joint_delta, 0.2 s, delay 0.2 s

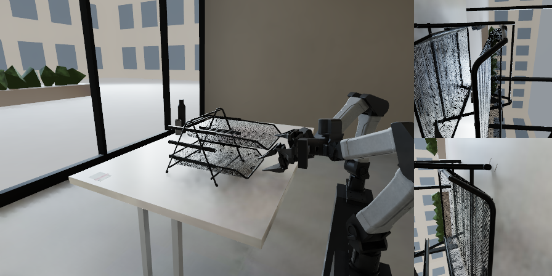R joints 41 85 38 19 36 107, 362 -26 58, 93 2 -38, -38 -2 -93, 50. L joints -53 63 36 17 -51 -97, 299 25 177, 99 -3 -11, 11 -3 99, 50. Camera 125 934 455, 44 -85 -28, -89 -46 0

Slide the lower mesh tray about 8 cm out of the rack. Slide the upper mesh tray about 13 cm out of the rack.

R531442477442536525499 L446460510428430470499
